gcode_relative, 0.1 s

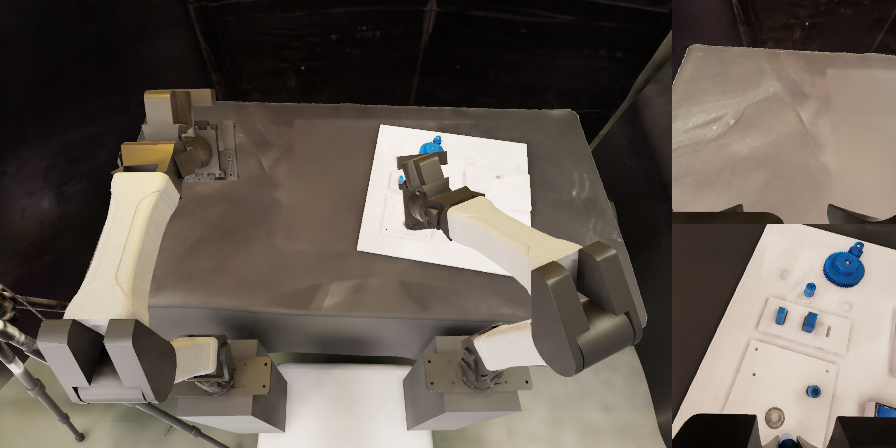R 305 -158 60, 62 -1 -78, 7 -100 6, 13. L 333 248 212, 72 0 -69, 0 -100 0, 73. Camera -145 14 821, 51 0 -86, -1 -100 -1

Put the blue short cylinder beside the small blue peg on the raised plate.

T1 G91 G1 X0.8 Y2.0 Z-1.6 A0.0 B0.0 C0.0 S0.0
